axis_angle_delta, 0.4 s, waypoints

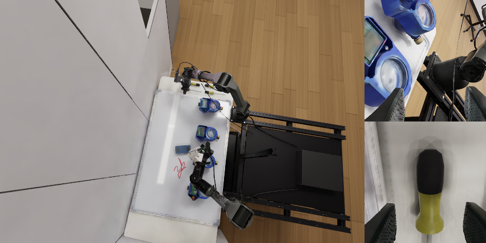R 411 -458 47, 2 -1 -100, -3 -100 1, 47. L 228 -16 250, -16 -90 -41, -50 -28 82, 43. Camera 342 119 1288, 4 -24 -97, -99 -16 0

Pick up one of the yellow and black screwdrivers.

right position: -0.4 0.0 -2.9; rotation: 0.04 0.85 -0.52 0.9; gripper: 4.6
left position: 0.0 0.0 0.0; rotation: -0.60 0.51 -0.61 0.1; gripper: 4.2
